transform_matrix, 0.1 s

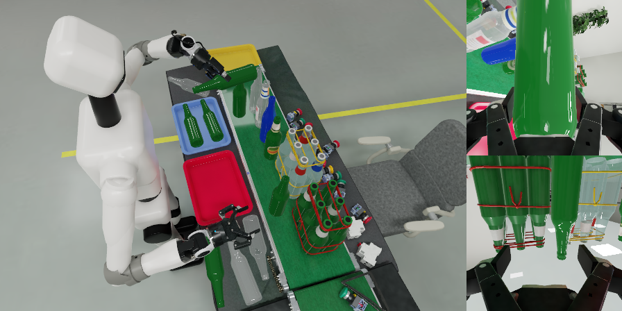R 387 -304 230, 98 20 0, -20 98 0, 88. L 411 223 369, 64 -65 -41, 7 -48 87, 67. Camera 227 -661 1215, 13 53 -84, 97 -23 0
right matrix: 0.000 -0.196 0.981 0.387 0.002 0.981 0.196 -0.304 -1.000 0.002 0.000 0.230; gripper: 0.088
left matrix: 0.769 0.070 0.636 0.411 0.584 -0.482 -0.653 0.223 0.261 0.873 -0.412 0.369; gripper: 0.067

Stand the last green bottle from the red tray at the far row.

right matrix: 0.000 -0.197 0.980 0.387 0.002 0.980 0.197 -0.304 -1.000 0.002 0.000 0.230
left matrix: 0.622 0.242 0.745 0.438 0.779 -0.285 -0.558 0.281 0.077 0.928 -0.366 0.391; gripper: 0.026
